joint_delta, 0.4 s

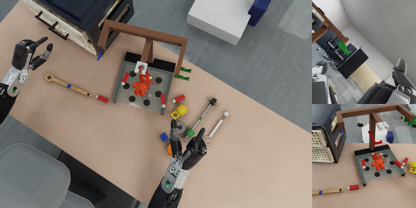R joints -15 -17 -11 -113 26 -9 -22, 393 -280 241, 88 32 35, -4 -69 73, 104, tips 23 -34 158, 11 101 145, -2 34 79, -16 33 80, -26 24 71. L joints -29 28 0 -78 -48 -12 31, 494 291 138, 94 -34 -4, 11 18 98, 32, tips -23 19 162, -10 61 148, 2 34 81, 17 32 80, 27 23 72. Camera 226 -231 1097, 21 8 -97, 39 -92 1

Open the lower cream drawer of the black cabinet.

L445505474639394541543497t500500500i500500500
